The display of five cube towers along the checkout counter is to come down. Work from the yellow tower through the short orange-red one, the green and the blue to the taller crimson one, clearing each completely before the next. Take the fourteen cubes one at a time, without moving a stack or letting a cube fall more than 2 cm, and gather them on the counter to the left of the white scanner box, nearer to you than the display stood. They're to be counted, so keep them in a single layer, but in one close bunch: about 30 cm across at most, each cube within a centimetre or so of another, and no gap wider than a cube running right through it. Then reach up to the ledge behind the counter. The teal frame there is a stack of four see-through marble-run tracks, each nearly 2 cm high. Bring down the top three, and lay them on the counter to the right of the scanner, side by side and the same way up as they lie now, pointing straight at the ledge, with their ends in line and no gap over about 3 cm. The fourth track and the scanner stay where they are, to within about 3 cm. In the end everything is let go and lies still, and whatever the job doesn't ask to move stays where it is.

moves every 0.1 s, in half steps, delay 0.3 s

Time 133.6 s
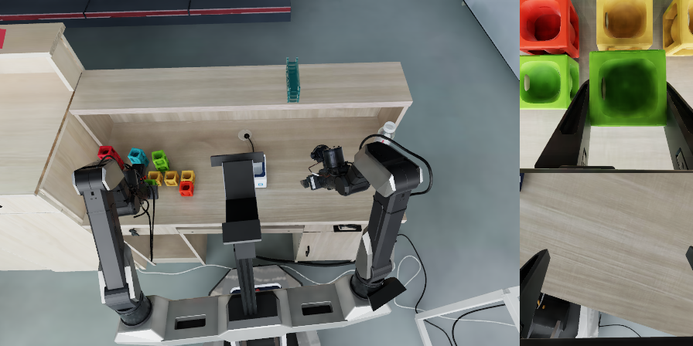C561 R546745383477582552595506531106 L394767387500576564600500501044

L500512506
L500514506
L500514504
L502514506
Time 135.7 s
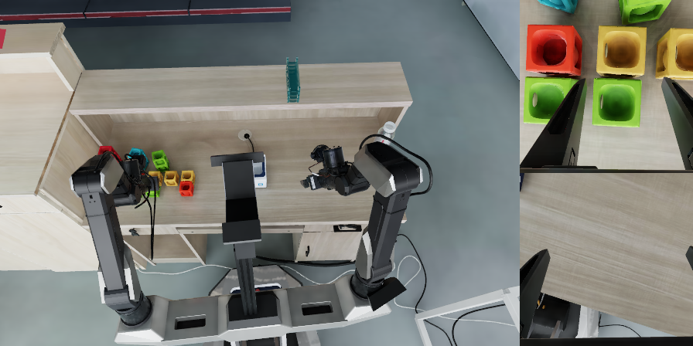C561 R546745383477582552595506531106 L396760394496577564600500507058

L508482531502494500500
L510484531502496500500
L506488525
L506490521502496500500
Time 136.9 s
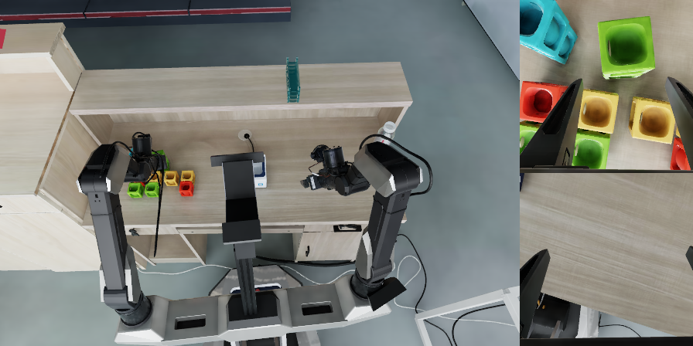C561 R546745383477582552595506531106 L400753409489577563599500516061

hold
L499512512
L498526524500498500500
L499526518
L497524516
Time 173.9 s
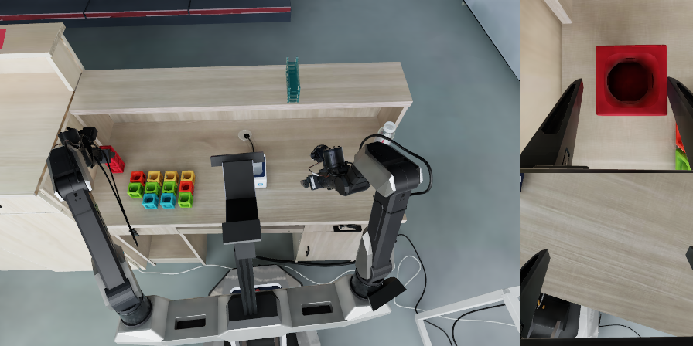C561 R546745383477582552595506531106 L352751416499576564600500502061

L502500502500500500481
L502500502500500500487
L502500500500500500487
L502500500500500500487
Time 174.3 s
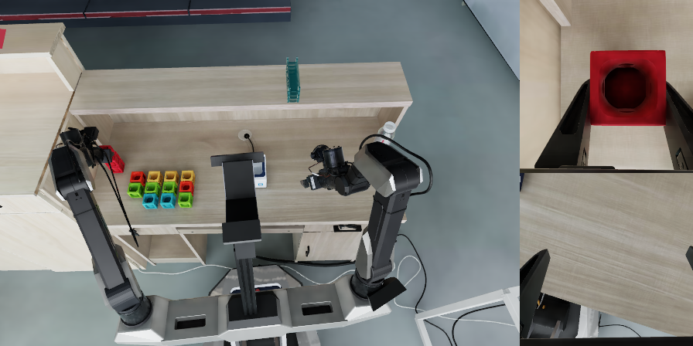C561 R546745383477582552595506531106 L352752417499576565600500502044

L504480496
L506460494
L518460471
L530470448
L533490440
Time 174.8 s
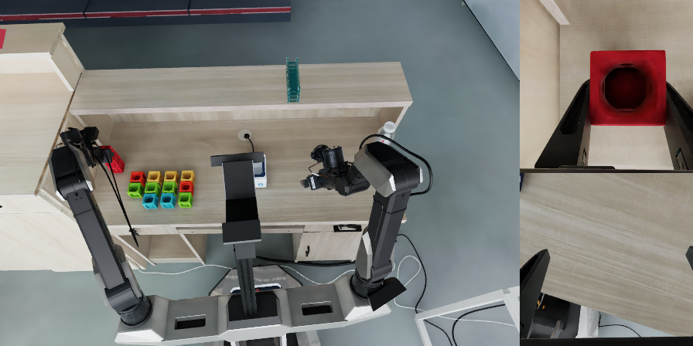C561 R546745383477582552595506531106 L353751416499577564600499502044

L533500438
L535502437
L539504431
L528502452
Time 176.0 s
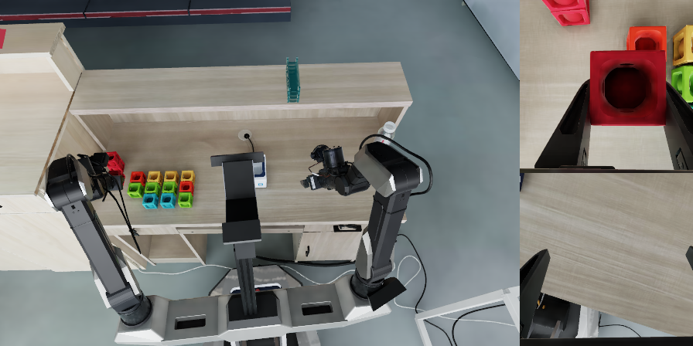C561 R546745383477582552595506531106 L369749387499576565600500501044

L518532469
L514542479
L518556473
L520558471
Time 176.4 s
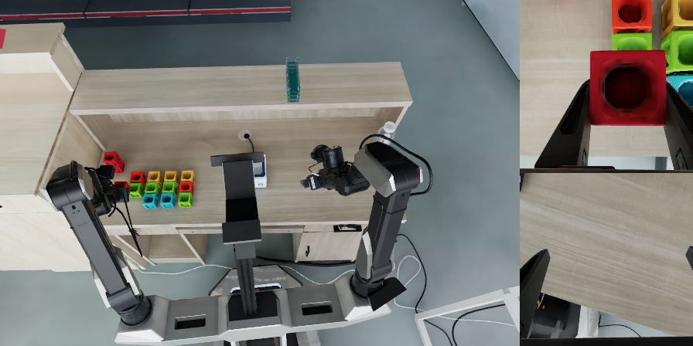C561 R546745383477582552595506531106 L375754379499576565600501500044

L513536483
L507534492
L502532504
L502536502
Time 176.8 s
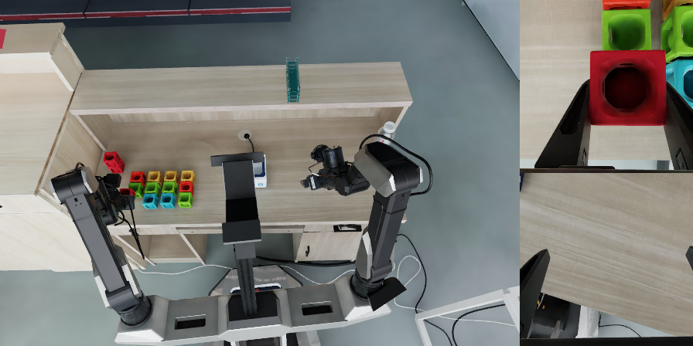C561 R546745383477582552595506531106 L377762375499576565600501500044

L502522500
L500516504
L500516506
L500518504
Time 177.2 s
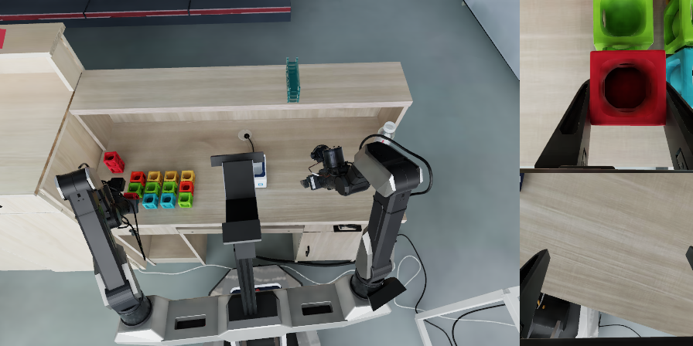C561 R546745383477582552595506531106 L378769375500577564600500500044

L500516502
L500514504
L500514504
L500514502
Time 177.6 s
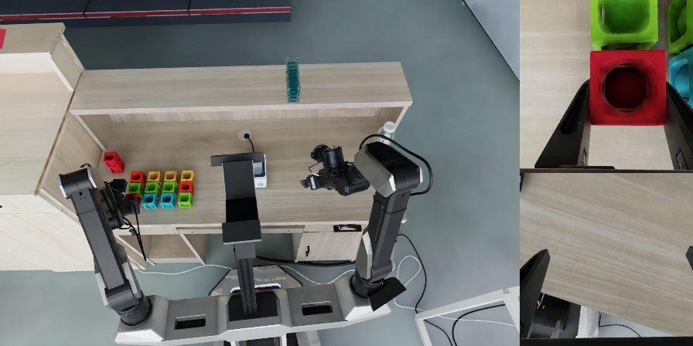C561 R546745383477582552595506531106 L378772376500576565600500500044

L500508502
hold
hold
hold
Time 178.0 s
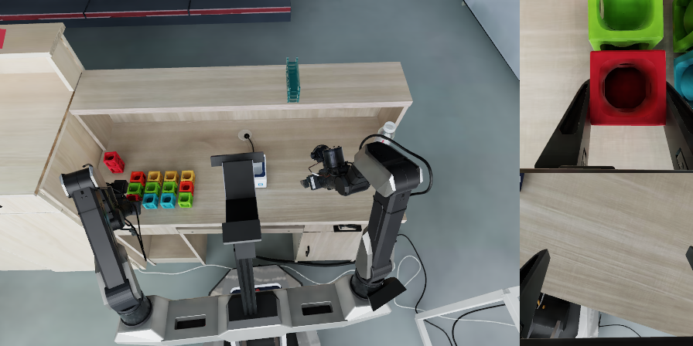C561 R546745383477582552595506531106 L378774376500576565600500500044

L500500500498500500514
L500500500498500500508
L500476498
L500452498
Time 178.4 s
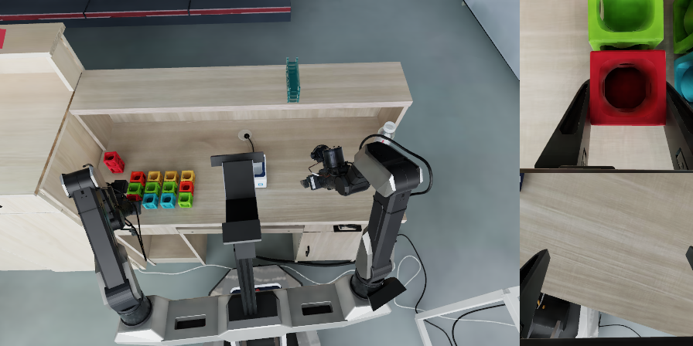C561 R546745383477582552595506531106 L378774376500576565600500500045

L491422509
L483408515
L467422538502500502510
L456444555500502502510
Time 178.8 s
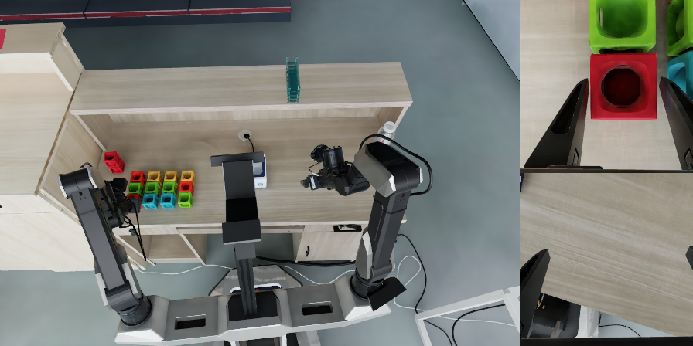C561 R546745383477582552595506531106 L379769376500578563600499500052

L458466553498502502506
L456476555
L455482561498500500500
L453488563
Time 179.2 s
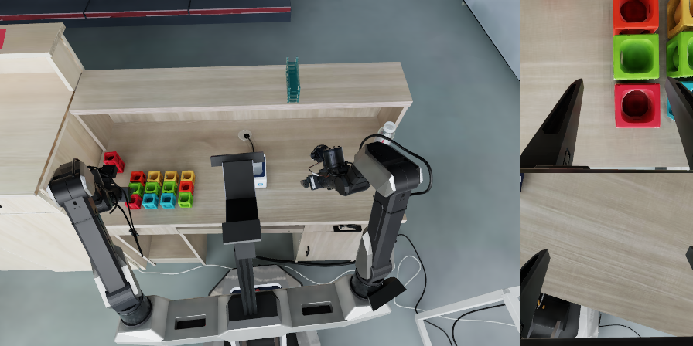C561 R546745383477582552595506531106 L373758382500579562600500500061

L451490562496502502500
L453490557
L458490553498500500500
L469492538
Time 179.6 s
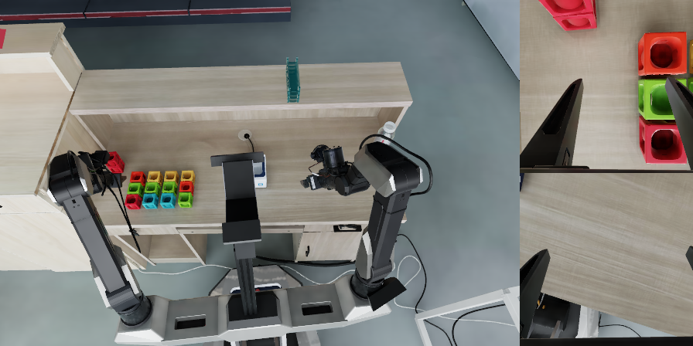C561 R546745383477582552595506531106 L365754393500580560600500499061

L476494530
L478494524498502500500
L480496523
L483496519
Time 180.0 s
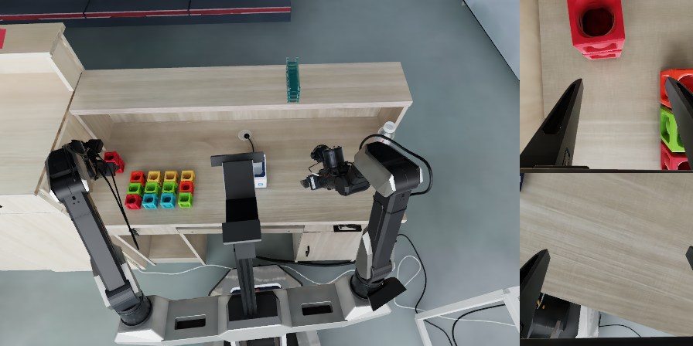C561 R546745383477582552595506531106 L358753403500581559600500499061

L487498513
L489498511
L489498509
L489496511498500500500
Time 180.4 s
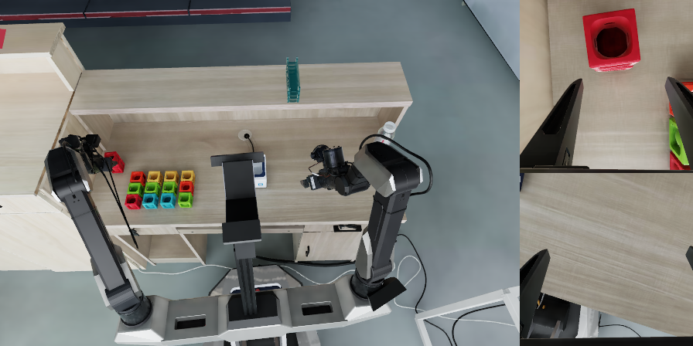C561 R546745383477582552595506531106 L355752407501581559600500499061

L489498509
L492498505
L496498500
hold
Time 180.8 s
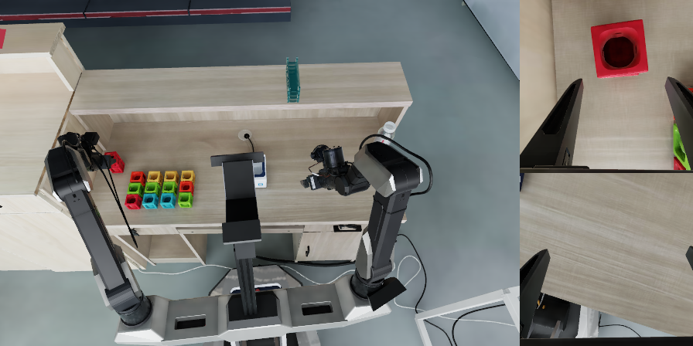C561 R546745383477582552595506531106 L353752409501581558600500499061

hold
hold
hold
hold
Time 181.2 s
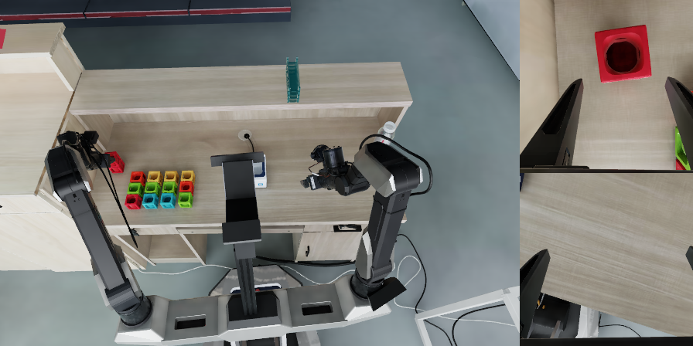C561 R546745383477582552595506531106 L353752410501581558600500499061

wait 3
L501518510500496500500
L503532518500494500500
L505530514
L507530513
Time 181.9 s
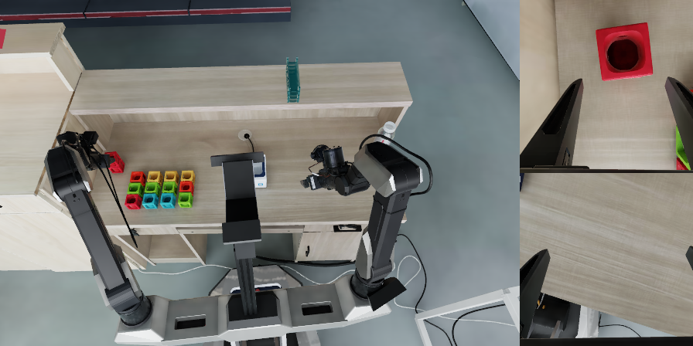C561 R546745383477582552595506531106 L352752410500582558600500499061

L503524516500498500500
L500520520
L503522514
L503520510
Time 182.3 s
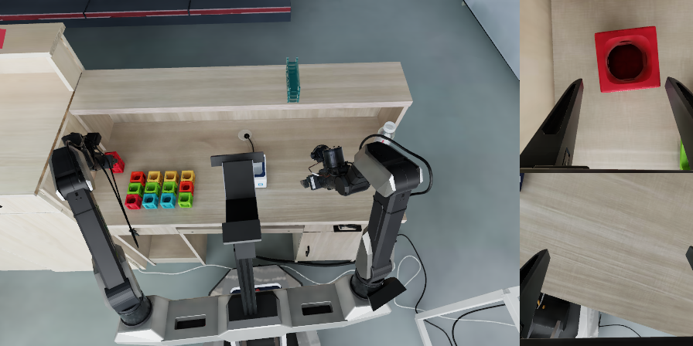C561 R546745383477582552595506531106 L352758413499582558600500502061

L503516510
L503514512500498500500
L501514512
L503514508
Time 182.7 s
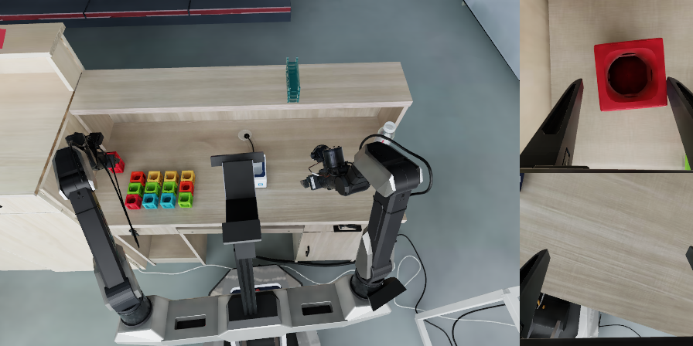C561 R546745383477582552595506531106 L352761415499582557600500502061

L502510504500498500469
L502504502500498500469
L502502502500500500481
L504502502500500500487
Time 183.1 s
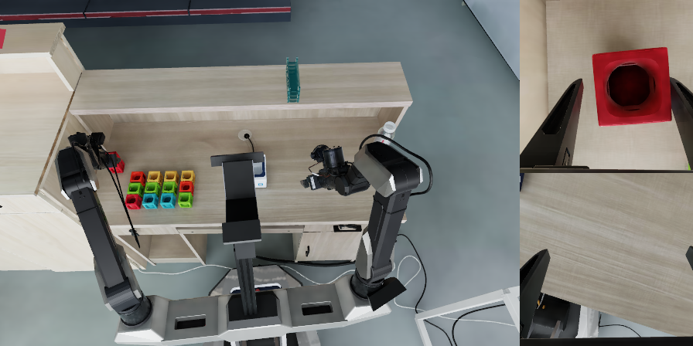C561 R546745383477582552595506531106 L352763416498582557600500503055

L504502502500500500487
L502502502500500500487
hold
hold
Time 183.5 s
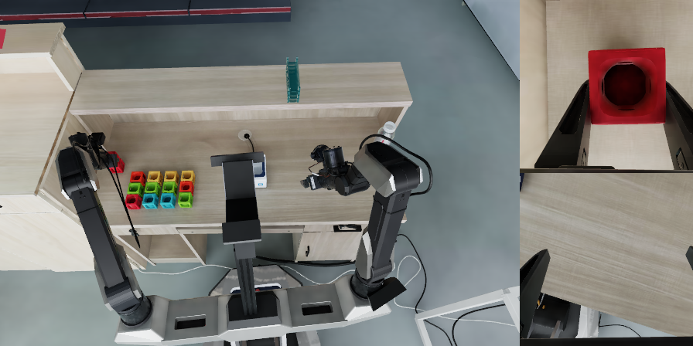C561 R546745383477582552595506531106 L352763417498582557600500503044

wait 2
L502482496
L505462492
L520458473
L536462455
L534480452
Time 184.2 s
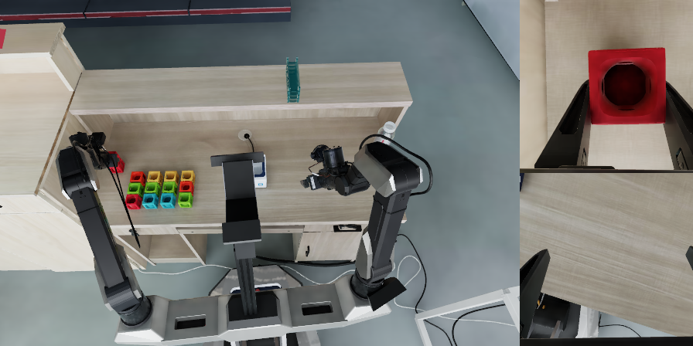C561 R546745383477582552595506531106 L353762416498582557600500503044

L538494449
L540496445
L549500436498502498490
L549498436
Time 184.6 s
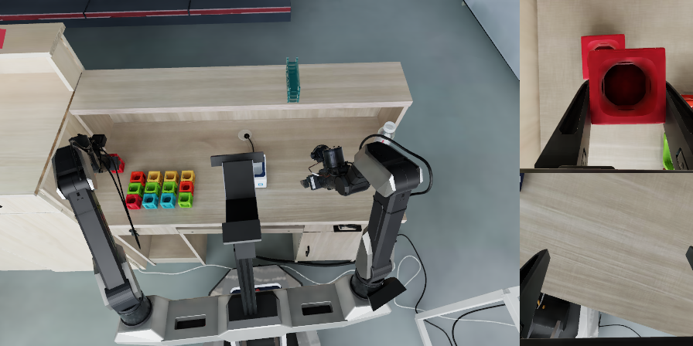C561 R546745383477582552595506531106 L358757409498582558600501503044

L549496436
L549498436
L549498436
L547498435500502500490
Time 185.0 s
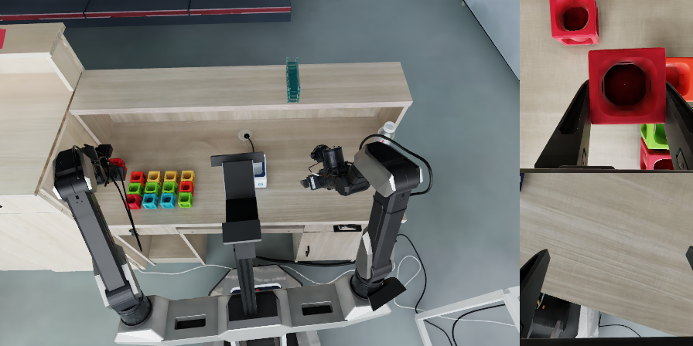C561 R546745383477582552595506531106 L366758398498582558600500503044

L547498435
L547498435
L549500434
L549500436500504500490
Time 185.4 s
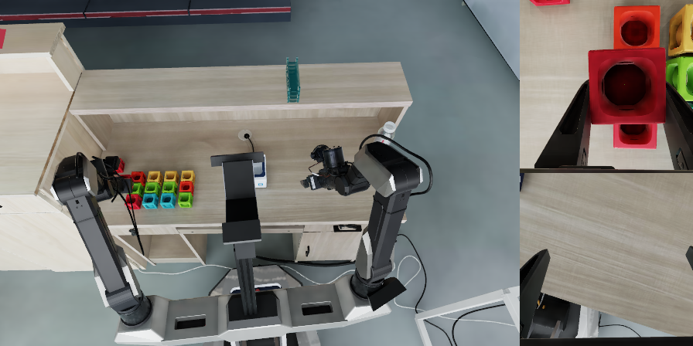C561 R546745383477582552595506531106 L375758386499582558600500502044

L549502436
L549504436
L547504439
L535514457
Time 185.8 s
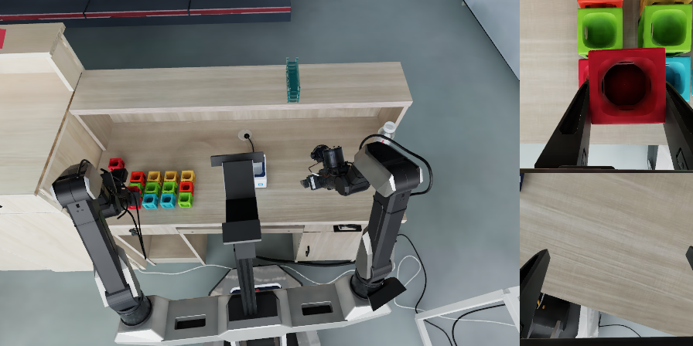C561 R546745383477582552595506531106 L385758372499581558600501501044

L522524474
L518532479
L518534479
L513536489
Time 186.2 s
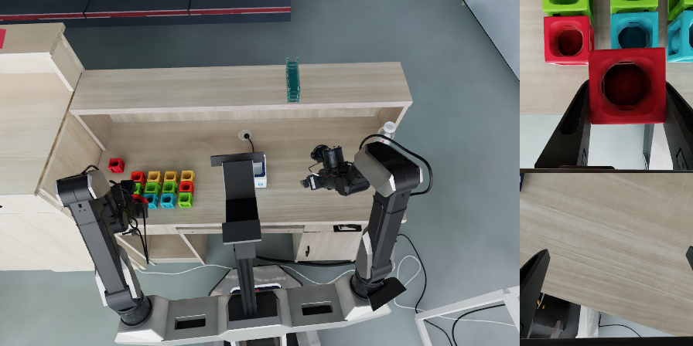C561 R546745383477582552595506531106 L392760365499581559600501501044

L506538496
L502534500
L502520498
L500514500
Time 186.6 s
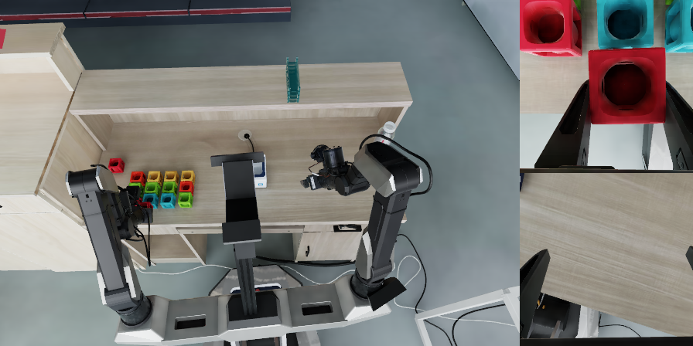C561 R546745383477582552595506531106 L394766363499581559600501500044

L500512504
L500516502
L502516502
L502514504
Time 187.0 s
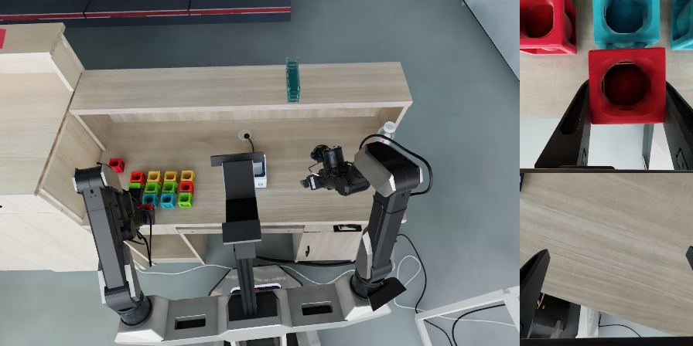C561 R546745383477582552595506531106 L394771363499582558600500500044

L502514504
L500508504
L500504502
hold
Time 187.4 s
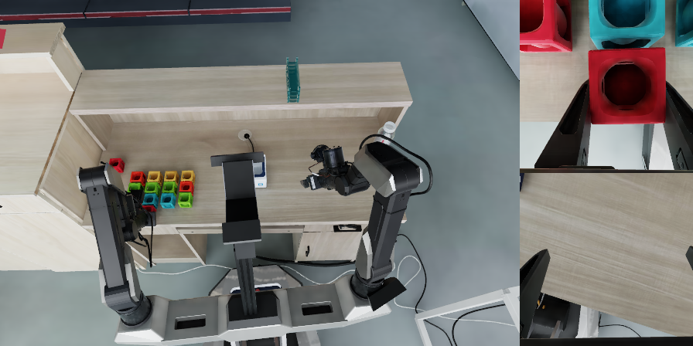C561 R546745383477582552595506531106 L394774363499582558600500500044

hold
hold
hold
L500500500500500500514
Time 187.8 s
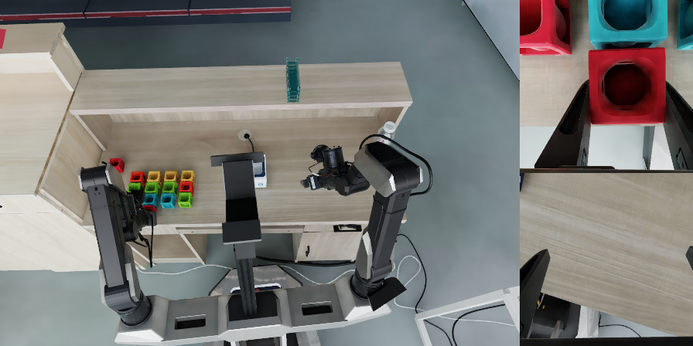C561 R546745383477582552595506531106 L394774364499581558600500500044

L500500500500500500508
L500476498
L500454498
L491424509
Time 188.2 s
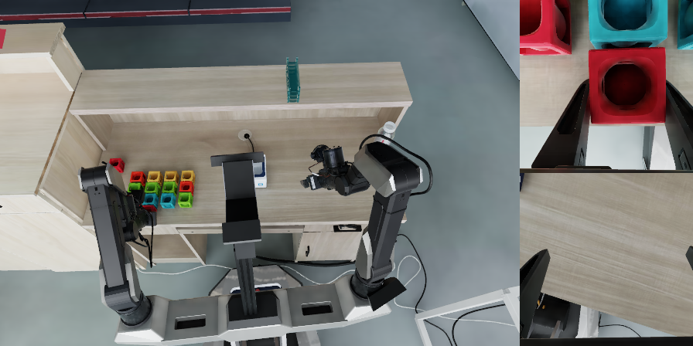C561 R546745383477582552595506531106 L394774364499581558600500500050

L485414513502500500500
L463428535504498502508
L448450552504496502508
L457476543502496502505
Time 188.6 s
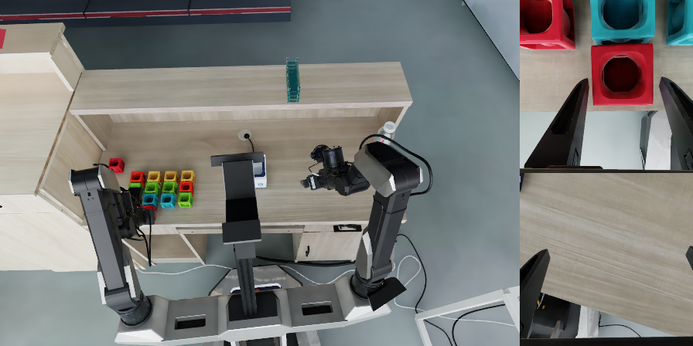C561 R546745383477582552595506531106 L394765363500584555600499501052

L457488543
L452498546500498500500
L442502554
L442504556498496500500
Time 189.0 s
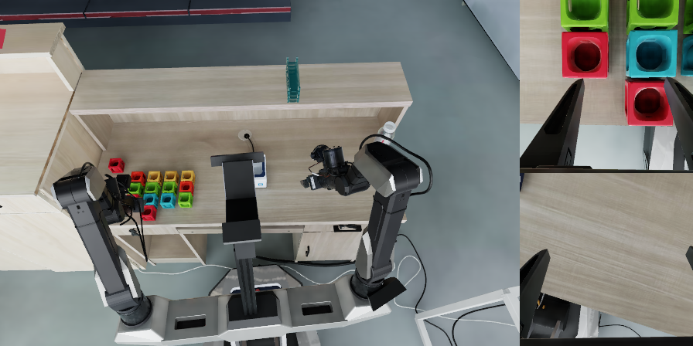C561 R546745383477582552595506531106 L386759370499583555600500502059

L442506554
L444504554500496502500
L446506554498496502500
L447506558
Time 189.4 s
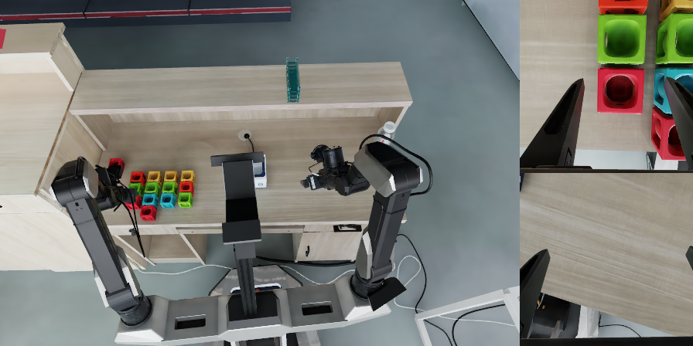C561 R546745383477582552595506531106 L376760381498584554600499504059

L447504560500496502500
L451504560500496500500
L457504559498498500500
L460504555
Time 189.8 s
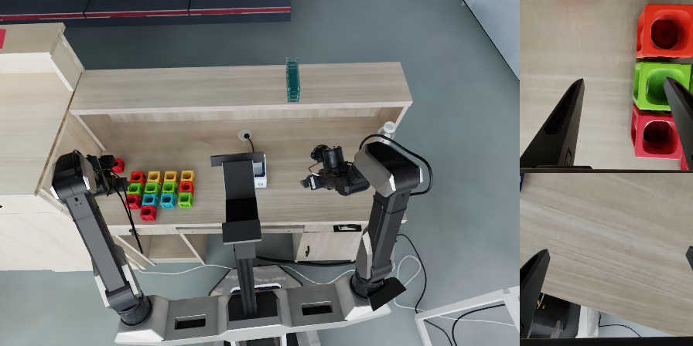C561 R546745383477582552595506531106 L367761390497585552600500506059

L471500542500498502500
L475500532
L482500527
L482500525500498500500
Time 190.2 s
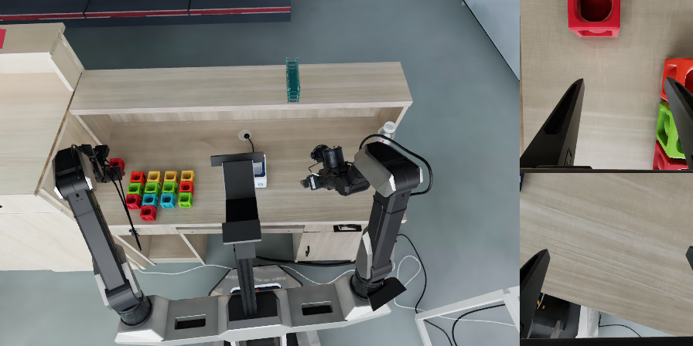C561 R546745383477582552595506531106 L360762401496586551600500508059

L484500521
L487500517
L487500513
L487500513
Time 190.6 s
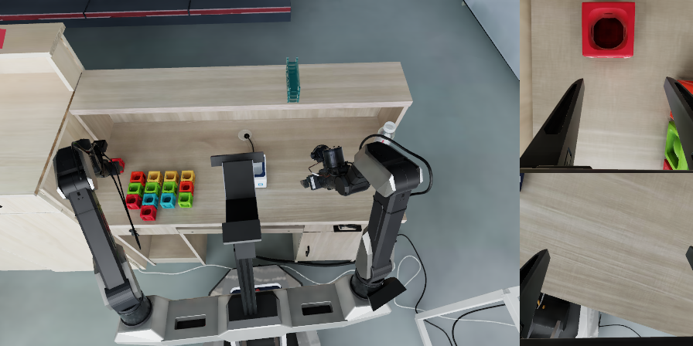C561 R546745383477582552595506531106 L357762406496586551600500509059

L487500513
L489500513
L493500508
L496498502
